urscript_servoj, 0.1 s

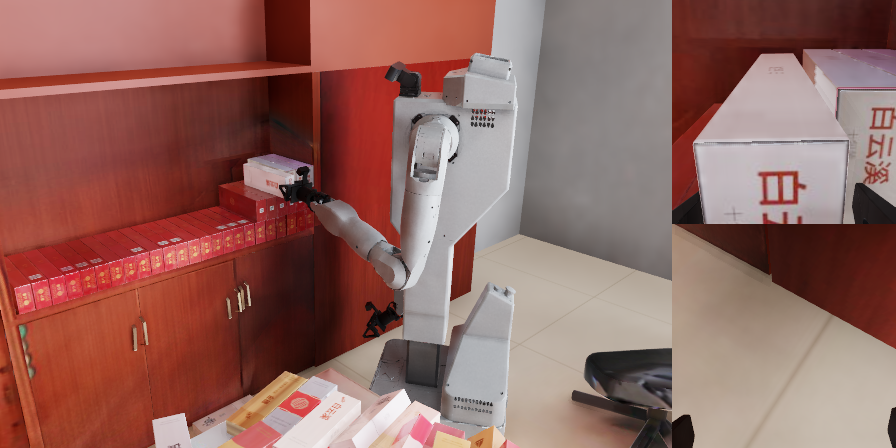R joints -3 -7 -2 7 -4 38 9, 291 -317 -237, 74 1 -67, 1 -100 0, 89. L joints 5 5 -33 -107 7 11 -2, 584 -123 480, 83 -54 12, -55 -84 0, 64. Torso joints -385. Base. Camera -184 1995 1138, 24 -91 -34, -97 -26 0
servoj([-0.0538, -0.1155, -0.0344, 0.1165, -0.0705, 0.6619, 0.1560]) # right
rq_move(2) # right
servoj([0.0891, 0.0874, -0.5826, -1.8601, 0.1172, 0.1972, -0.0340]) # left
rq_move(75) # left
set_torso([-0.385])
set_base([0.000, 0.000, 0.0000])

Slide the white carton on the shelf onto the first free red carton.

rq_move(3) # right
servoj([0.0613, 0.1039, -0.5810, -1.8967, 0.1177, 0.2012, -0.0340]) # left
rq_move(73) # left
